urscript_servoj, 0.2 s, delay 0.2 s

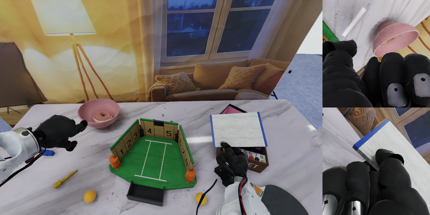R joints -108 -74 75 -105 46 -9 -43, 464 -237 145, 92 22 33, -38 24 90, 5, tips -46 -122 187, -38 -133 191, -50 -116 104, -25 -109 113, -14 -106 107. L joints 86 -12 -61 -115 46 4 -10, 464 294 195, 26 -14 -96, 96 -11 27, 32, tips -24 117 209, -10 148 210, -23 116 122, -2 109 119, 11 106 111. Camera 164 -9 619, 72 1 -69, 0 -100 -2
servoj([-1.8831, -1.2992, 1.3019, -1.8391, 0.8060, -0.1651, -0.7430]) # right
rq_move(243) # right
set_thumb([-0.046, -0.122, 0.187]) # right
set_index([-0.038, -0.133, 0.191]) # right
set_middle([-0.050, -0.116, 0.104]) # right
set_ring([-0.025, -0.109, 0.113]) # right
set_little([-0.014, -0.106, 0.107]) # right
servoj([1.4959, -0.2113, -1.0637, -2.0026, 0.8102, 0.0756, -0.1799]) # left
rq_move(168) # left
set_thumb([-0.024, 0.117, 0.209]) # left
set_index([-0.010, 0.148, 0.210]) # left
set_middle([-0.023, 0.116, 0.122]) # left
set_ring([-0.002, 0.109, 0.119]) # left
set_little([0.011, 0.106, 0.111]) # left

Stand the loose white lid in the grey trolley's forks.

servoj([-1.8264, -1.2006, 1.2556, -1.7285, 0.6852, -0.2622, -0.5533]) # right
rq_move(255) # right
set_thumb([-0.047, -0.122, 0.186]) # right
set_index([-0.038, -0.133, 0.192]) # right
rq_move(164) # left
set_index([-0.010, 0.147, 0.209]) # left
